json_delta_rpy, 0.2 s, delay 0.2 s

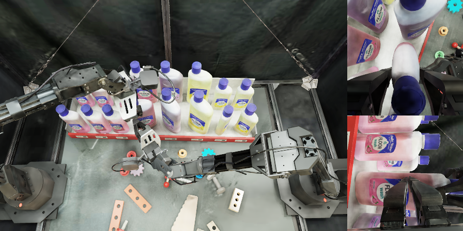R 196 114 146, 79 60 -12, 10 7 99, 0. L 229 100 191, 11 -32 -94, -96 -27 -2, 42. Camera -140 -20 875, 44 1 -90, -1 -100 -2

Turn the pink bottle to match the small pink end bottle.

{"right": {"position": {"x": 2.5, "y": 2.1, "z": 0.0}, "rotation": {"roll": 0.2, "pitch": 0.2, "yaw": -0.2}}, "left": {"position": {"x": -0.9, "y": -0.2, "z": -0.6}, "rotation": {"roll": -0.1, "pitch": 0.1, "yaw": -7.4}, "grip": 0.00}}
